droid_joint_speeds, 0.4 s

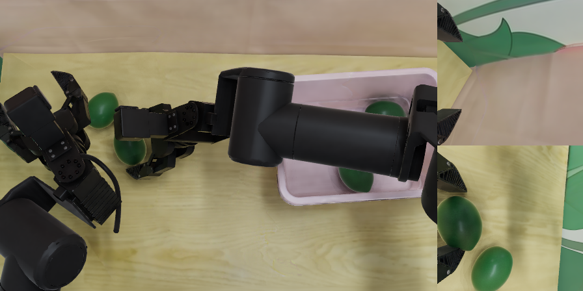R joints -64 -11 93 -81 -43 35 21, 394 200 26, -1 62 -78, 100 5 3, 72. L joints 8 25 -6 -133 53 39 70, 458 336 173, 74 49 -47, 54 -84 -3, 90. Camera 178 50 971, 22 -1 -98, -4 -100 0

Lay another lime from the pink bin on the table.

[-0.21, -0.36, -0.17, -0.63, -0.24, 0.31, -0.08, 0.11, 0.00, 0.00, 0.00, 0.00, 0.00, 0.00, 0.00, 0.16]
